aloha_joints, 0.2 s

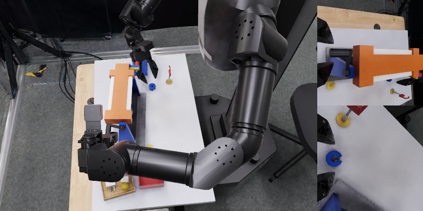R joints -32 -48 70 -84 7 -12 60, 266 -144 58, -29 46 -84, 84 54 0, 48. L joints -46 62 -51 -86 20 5 -76, 450 253 288, -6 -64 -77, -99 10 0, 31. Camera 312 724 1192, -5 -53 -85, -99 10 0
[-0.803, 1.091, -0.892, -1.506, 0.356, 0.096, -1.330, 0.34, -0.562, -0.837, 1.214, -1.466, 0.129, -0.210, 1.054, 0.52]

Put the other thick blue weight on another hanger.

[-0.803, 1.091, -0.892, -1.506, 0.356, 0.096, -1.330, 0.35, -0.574, -0.817, 1.223, -1.429, 0.137, -0.238, 1.063, 0.54]
